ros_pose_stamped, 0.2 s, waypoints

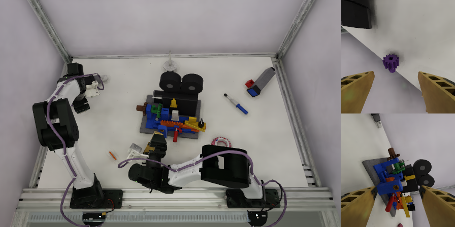R 208 80 115, 99 5 -12, 13 -38 92, 79. L 428 450 73, 26 43 -86, -78 -43 -45, 84. Camera -159 -4 966, 49 2 -87, 0 -100 -2
right_pose: {position: {x: 0.2084, y: 0.0804, z: 0.1150}, orientation: {x: 0.612, y: 0.431, z: 0.560, w: 0.355}}
right_gripper: {position: 0.0791}
left_pose: {position: {x: 0.4284, y: 0.4502, z: 0.0728}, orientation: {x: -0.845, y: 0.467, z: -0.012, w: 0.261}}
left_gripper: {position: 0.0842}

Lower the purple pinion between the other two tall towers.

right_pose: {position: {x: 0.2084, y: 0.0803, z: 0.1151}, orientation: {x: 0.612, y: 0.431, z: 0.560, w: 0.355}}
right_gripper: {position: 0.0798}
left_pose: {position: {x: 0.4359, y: 0.4568, z: 0.0776}, orientation: {x: -0.846, y: 0.452, z: -0.019, w: 0.282}}
